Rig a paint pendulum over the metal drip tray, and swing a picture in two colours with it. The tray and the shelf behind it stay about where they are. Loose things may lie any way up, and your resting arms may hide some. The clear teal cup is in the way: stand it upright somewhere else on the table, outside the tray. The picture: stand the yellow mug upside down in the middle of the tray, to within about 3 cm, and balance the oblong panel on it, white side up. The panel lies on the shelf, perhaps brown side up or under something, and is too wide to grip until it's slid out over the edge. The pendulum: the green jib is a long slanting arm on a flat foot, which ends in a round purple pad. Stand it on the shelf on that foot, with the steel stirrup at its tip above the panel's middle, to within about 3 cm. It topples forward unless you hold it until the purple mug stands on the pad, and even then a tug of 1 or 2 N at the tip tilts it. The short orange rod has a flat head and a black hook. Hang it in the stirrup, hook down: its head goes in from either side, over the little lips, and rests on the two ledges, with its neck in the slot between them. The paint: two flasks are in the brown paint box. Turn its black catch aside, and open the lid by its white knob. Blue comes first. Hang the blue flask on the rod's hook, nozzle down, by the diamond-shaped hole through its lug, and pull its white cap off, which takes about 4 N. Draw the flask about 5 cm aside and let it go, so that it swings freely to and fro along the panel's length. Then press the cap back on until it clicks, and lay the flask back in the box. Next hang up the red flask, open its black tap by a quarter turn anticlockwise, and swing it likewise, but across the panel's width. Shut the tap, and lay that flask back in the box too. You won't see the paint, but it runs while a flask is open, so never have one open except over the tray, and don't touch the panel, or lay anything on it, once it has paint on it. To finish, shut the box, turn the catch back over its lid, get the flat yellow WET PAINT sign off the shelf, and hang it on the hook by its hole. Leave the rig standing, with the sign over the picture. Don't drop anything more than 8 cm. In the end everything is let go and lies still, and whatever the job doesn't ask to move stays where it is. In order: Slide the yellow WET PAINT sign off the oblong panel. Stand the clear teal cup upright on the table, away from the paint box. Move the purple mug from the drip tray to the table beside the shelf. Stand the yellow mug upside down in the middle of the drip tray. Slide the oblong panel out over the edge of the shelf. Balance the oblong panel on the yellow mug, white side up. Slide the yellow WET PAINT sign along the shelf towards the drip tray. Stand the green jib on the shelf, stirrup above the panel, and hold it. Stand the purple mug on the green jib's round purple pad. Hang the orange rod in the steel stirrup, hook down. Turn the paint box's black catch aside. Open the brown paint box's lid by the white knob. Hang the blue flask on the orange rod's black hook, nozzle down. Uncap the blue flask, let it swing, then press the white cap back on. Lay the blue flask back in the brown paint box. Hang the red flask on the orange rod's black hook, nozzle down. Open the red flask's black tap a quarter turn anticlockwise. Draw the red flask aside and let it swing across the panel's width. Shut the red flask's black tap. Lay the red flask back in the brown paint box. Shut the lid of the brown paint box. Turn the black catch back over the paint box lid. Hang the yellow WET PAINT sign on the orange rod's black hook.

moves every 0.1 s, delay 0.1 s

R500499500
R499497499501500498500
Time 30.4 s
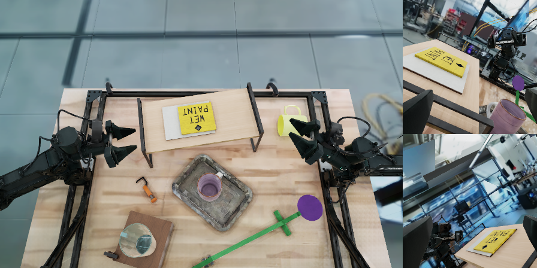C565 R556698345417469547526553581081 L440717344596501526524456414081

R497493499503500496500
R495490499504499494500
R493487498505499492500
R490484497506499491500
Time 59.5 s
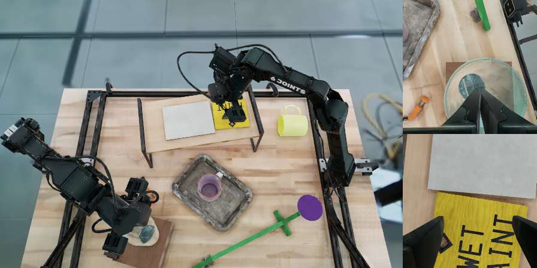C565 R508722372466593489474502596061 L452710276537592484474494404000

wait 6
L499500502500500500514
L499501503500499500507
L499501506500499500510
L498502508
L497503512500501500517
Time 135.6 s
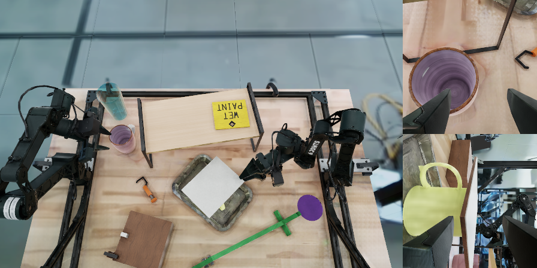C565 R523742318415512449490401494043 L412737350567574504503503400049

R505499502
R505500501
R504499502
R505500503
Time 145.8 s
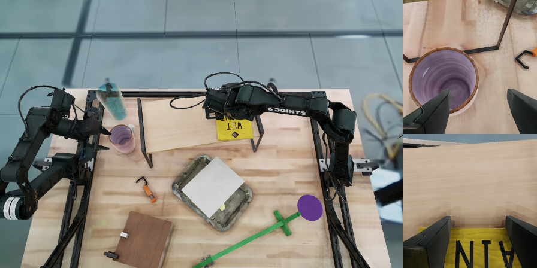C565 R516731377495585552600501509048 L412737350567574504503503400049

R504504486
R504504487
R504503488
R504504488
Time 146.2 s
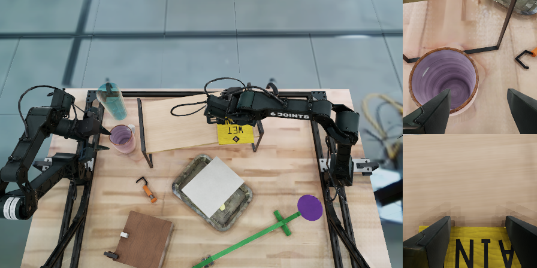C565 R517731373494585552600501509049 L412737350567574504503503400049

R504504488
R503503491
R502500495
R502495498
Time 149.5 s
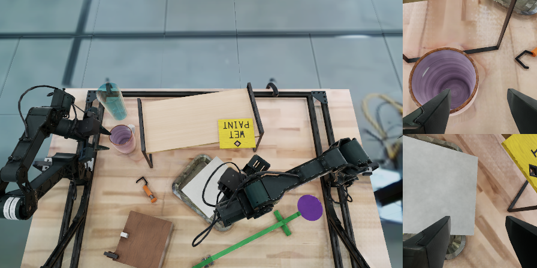C565 R520730306479579558549457576049 L412737350567574504503503400049

R523536420515464489500
R530535425515466490500
R533532435514469492500
R533526447513473494500
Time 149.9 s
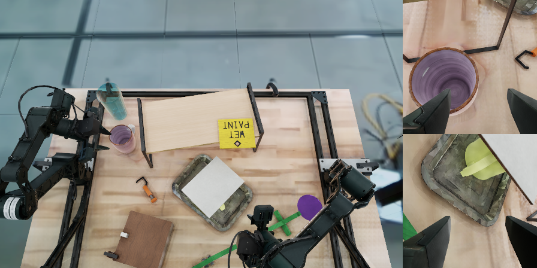C565 R529742279463573558508440580049 L412737350567574504503503400049

R527520462510479496500
R517513479506488497500
R507506493503495499500
R501502499
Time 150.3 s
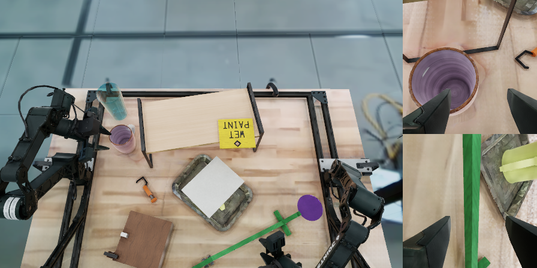C565 R538749266453568556486431571049 L412737350567574504503503400049

R500500500
hold
hold
hold
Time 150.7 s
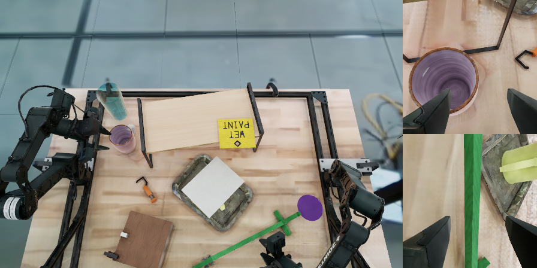C565 R538749266452568556486431571049 L412737350567574504503503400049

hold
R498503502 L502503500500500500490
R496505503 L504506500500500500490
R494508505500501500500 L507509500500500500494
R492510506 L508511501
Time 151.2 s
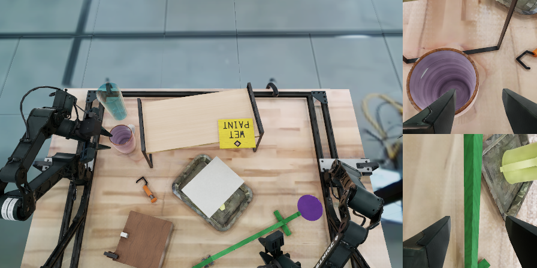C565 R537750267453568556486431571049 L414739350567574505503503400040

R493509505 L507510500
R493509506 L507510500
R492509506 L508511500
R492510506500501500500 L509511500
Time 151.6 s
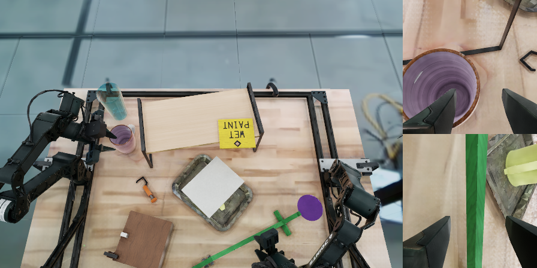C565 R534754269453568556486431571049 L416743350566575505503503400040

R493510506 L509510501
R493509506 L509510501
R496506504 L505507501
R496505504 L504506500
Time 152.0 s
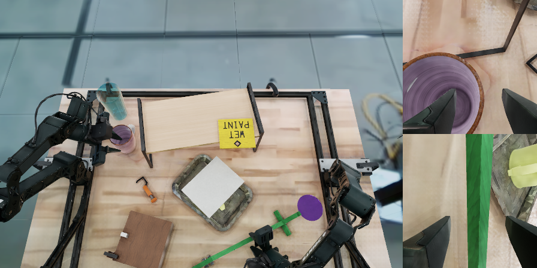C565 R531758272453568557487431572049 L420747350566575506504504400040

R496505504 L506506500
R497504504 L505505500
R499502501500500500460 L502502500500500499460
R500501500500500500460 L500501499500500499460
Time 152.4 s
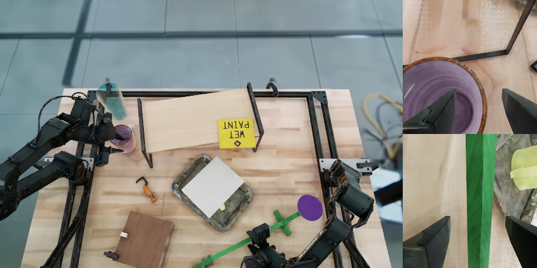C565 R530759273453568557487432572037 L421748351567574506504505400027

R500500500500500500472 L500501499500500500473
R500499500500500500490 L500500500500500500491
R500497499500499500490 L500501500499501500491
R501498499500500500490 L500501500499500500491
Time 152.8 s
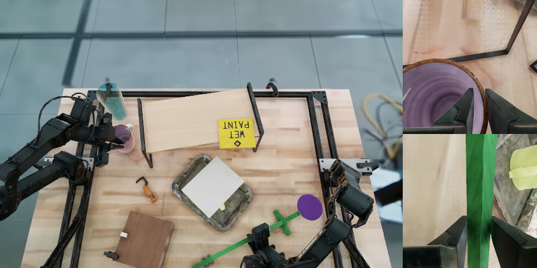C565 R530759273453568557487431571020 L421748350567574506504505400010

R501497500 L500497500
R500495500 L500495500
R500491500 L500491500
R500487500 L500488500
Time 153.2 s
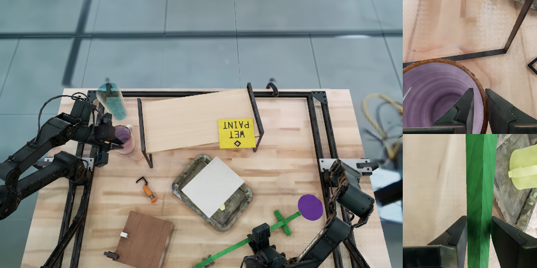C565 R530758273454568557487431571020 L421747350566575505504503400010

R501485499 L500485501
R500484499 L500484501
R500484500 L500484501
R500488500 L501488500
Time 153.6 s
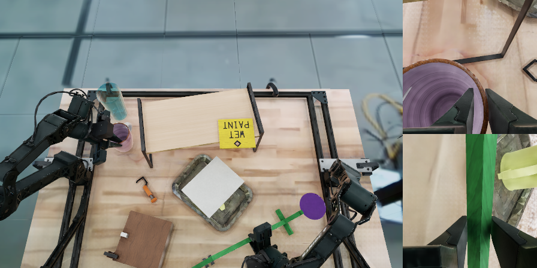C565 R530752273454568557487431571020 L421742350566575505504502400010

R500494500 L501493500
L500498500
hold
L501499501
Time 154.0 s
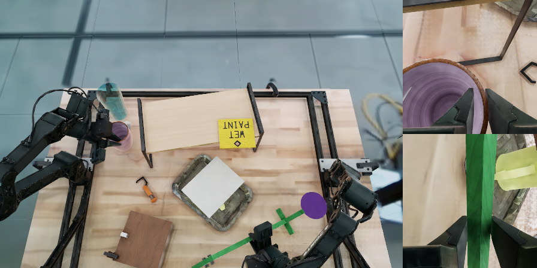C565 R530750273454568557487431571020 L421741350566575505504502400010

L501499501
hold
hold
hold
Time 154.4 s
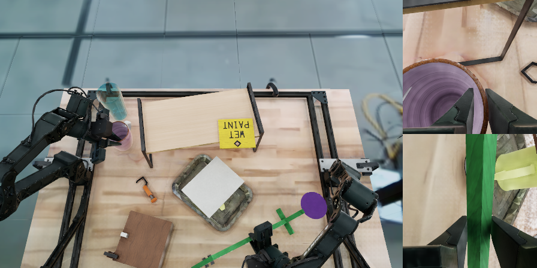C565 R530750273454568557487431572020 L421740350566575505504503400010

hold
R500499500499500499490
R498498503497500496490
R495496506494501492490
R492493509491501489490
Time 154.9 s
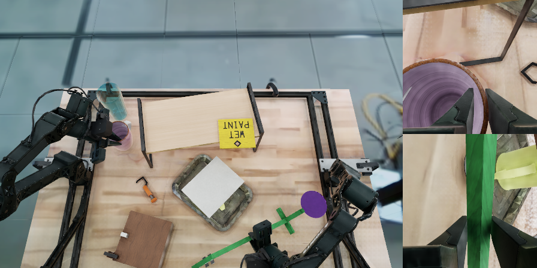C565 R530750274457571555485434573020 L421740350566575505504503400010

R490488511488500487490
R488484511484498487490
R487479512481496487490
R486473512478494489490
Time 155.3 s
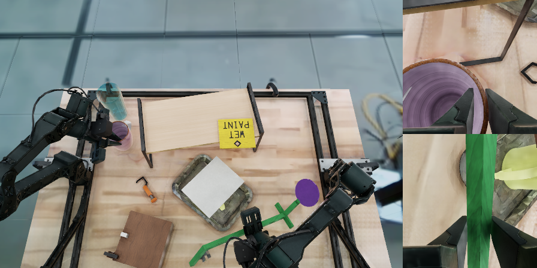C565 R525744279472589537473456585020 L421740350566575505504503400010

R484466513476491492490
R483459513474488496490
R483453514474486500490
R485447516475484505490
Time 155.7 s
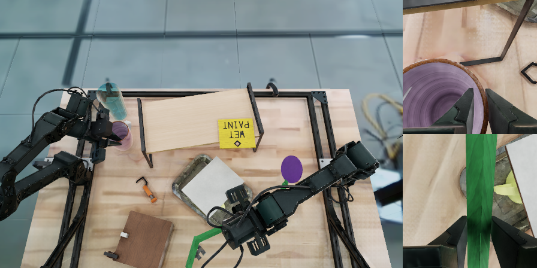C565 R518728284477597500458490590020 L421740350566575505504503400010

R488443518477483511490
R491441519479483515490
R494440520482483518490
R498442520486484520490
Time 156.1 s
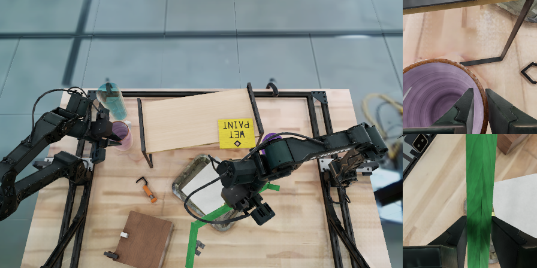C565 R514705292464586465439506579020 L421740350566575505504503400010

R503446518489486520490
R505452515492488519490
R506460513494491516490
R505471509497493512490
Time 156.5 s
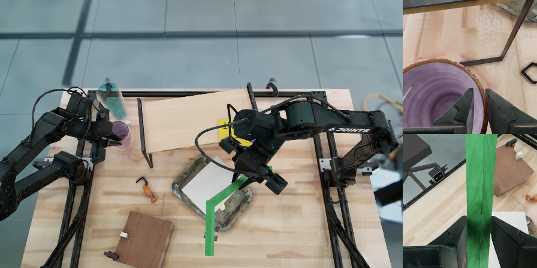C565 R515688298452571449427500568020 L421740350566575505504503400010

R504482505498496508490
R502493502499498504490
R500498500
hold
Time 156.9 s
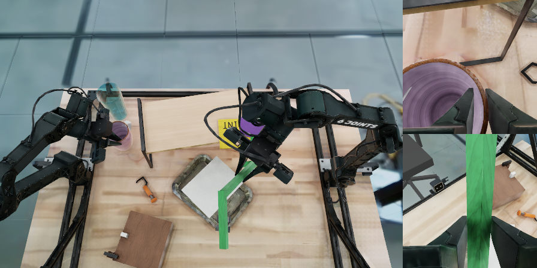C565 R516682300448565445424494565020 L421740350566575505504503400010

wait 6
R496501503500499500490
R487505509498496502490
R474509520496492506490
R465513531494490510490
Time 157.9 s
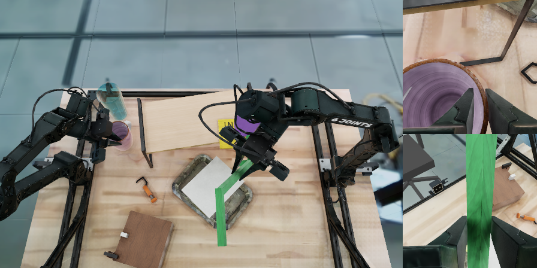C565 R512683303449563441422494562020 L421740350566575505504503400010

R462515542492489514490
R464515552491490517490
R469516557491492519490
R477514556492494519490
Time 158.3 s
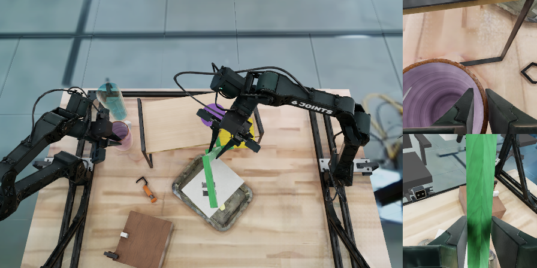C565 R496690324446541427416482552020 L421740350566575505504503400010

R486511547494497516490
R493507530496499510490
R497502512498499504490
hold
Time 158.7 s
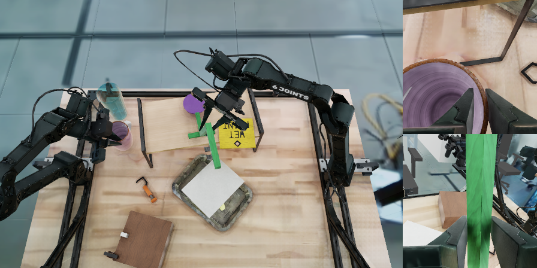C565 R492693338442528423419473551020 L421740350566575505504503400010

hold
hold
hold
R501502500
R501505500500501500490
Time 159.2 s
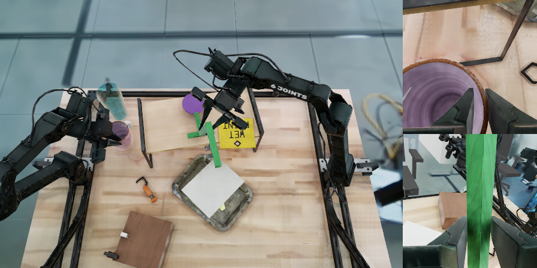C565 R492694337443528423418473551020 L421740350566575505504503400010

R500506501
R500505500
R500505500
R500505500501501500490
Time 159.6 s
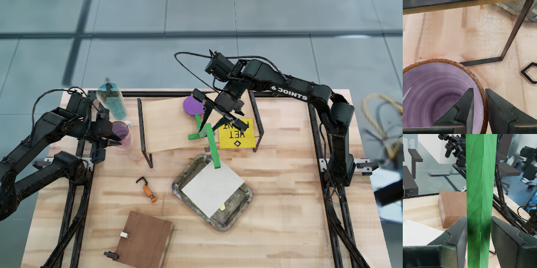C565 R492696337442527423419473552020 L421740350566575505504503400010

R500503500
R500503501
R500504500
R501504500
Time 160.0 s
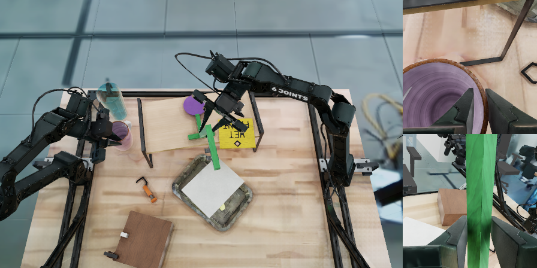C565 R492697337442528424419473552020 L421740350566575505504503400010

R500504500
R500503501
R500504501
R500503500
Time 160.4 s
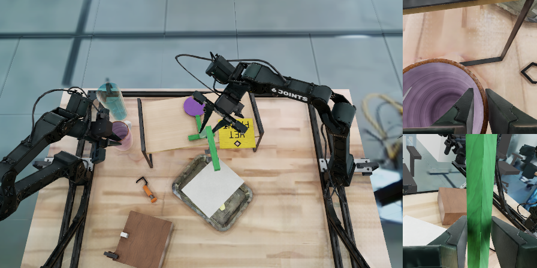C565 R493699337442528424419473552020 L421740350566575505504503400010

R500503500
R500503500
R500505500
R500503500
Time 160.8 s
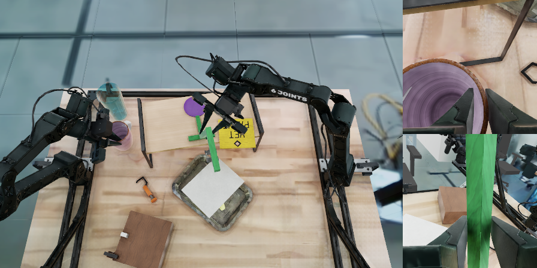C565 R493700337441528424419472552020 L421740350566575505504503400010

R500503500
R500502500
R500503500
R500502501
hold
R500502501
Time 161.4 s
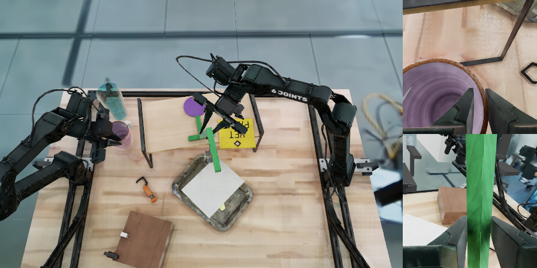C565 R493700337441527424419472552020 L421740350566575505504503400010

hold
hold
L500495500
L501483503
L502468504
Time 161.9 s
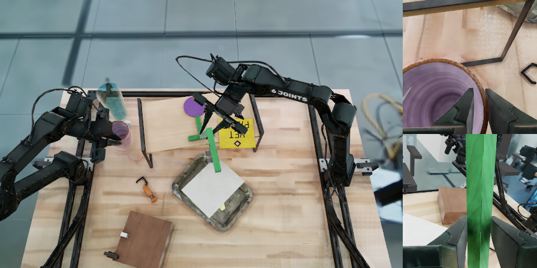C565 R493700337442527424419472552020 L421739350566575505504503400010

L502455504
L501447502
L499445500
L498448497
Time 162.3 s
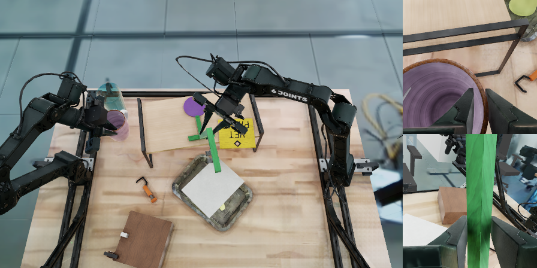C565 R493700337442527424419471552020 L422718352566575505504503400010

L498455495
L498464495
L498478496
L499492498
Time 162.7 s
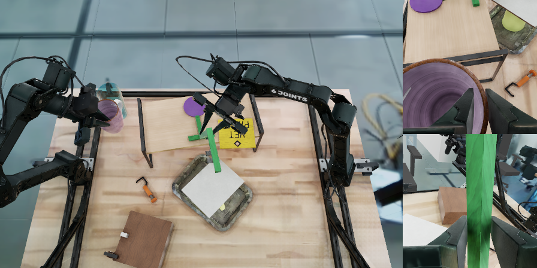C565 R493700337442527424419471552020 L421703350567575505504503400010

hold
hold
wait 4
L501499502500501500491
L505495505501503500491
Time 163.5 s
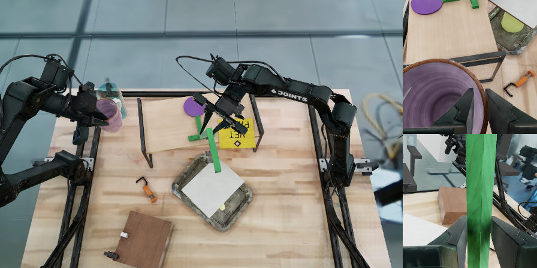C565 R493700337442527424419471552020 L421703350566575505504503400010

L511489510501505500491
L518484514500507500491
L524482518500508500491
L530482521500510500491
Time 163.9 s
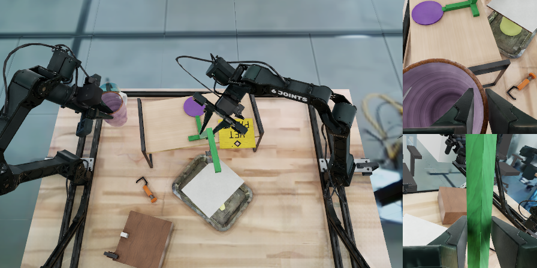C565 R493700337442527424419471552020 L428697356566575499495503400010

L537484524501511499491
L544487525501512499491
L549491524500513500491
L553496522500513500491
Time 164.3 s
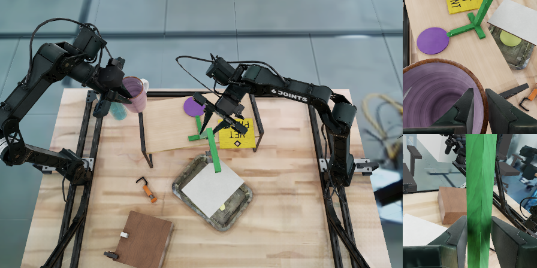C565 R493700337442527424419471552020 L445693366565575488479503402010

L556502519501513500491
L557507515500513499491
L555511510500512499491
L551514506500511500491
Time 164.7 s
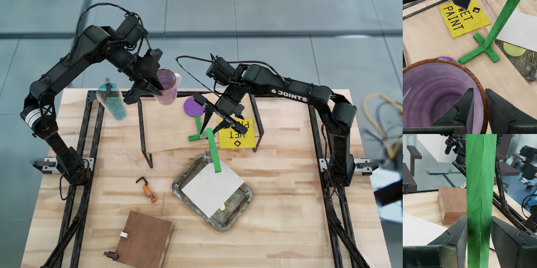C565 R493700337442527424419471552020 L467696372562575476462502408010

L544515503500509500491
L536514501501508500491
L527512499500506500491
L516507499500503499491
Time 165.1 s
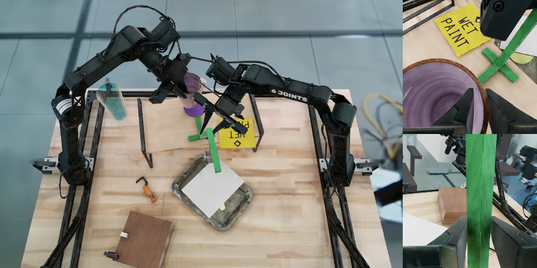C565 R493700337442527424419471552020 L483703373559575470452503413010

L506502499
hold
hold
hold
